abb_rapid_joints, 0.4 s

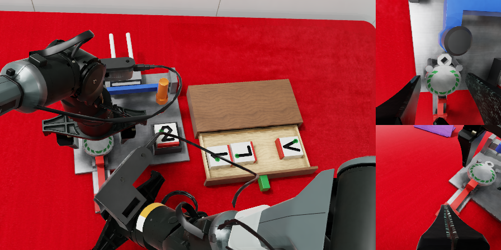R joints 67 111 -37 32 -30 -20, 214 39 35, 54 55 -64, 74 -67 5, 0. L joints -38 119 -82 -3 53 -41, 329 44 42, 7 0 -100, 7 -100 0, 74. Camera 4 4 690, 46 -17 -87, -11 -99 13
T_ROB_R: MoveAbsJ [67.1,110.8,-36.8,32.0,-30.5,-20.4], vmax, fine, tool0;
T_ROB_R: g_MoveTo 0.0;
T_ROB_L: MoveAbsJ [-38.1,118.7,-82.0,-3.0,53.3,-40.5], vmax, fine, tool0;
T_ROB_L: g_MoveTo 73.8;

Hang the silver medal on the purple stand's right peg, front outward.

T_ROB_L: MoveAbsJ [-38.1,118.7,-81.3,-3.0,52.9,-40.5], vmax, fine, tool0;
T_ROB_L: g_MoveTo 74.1;
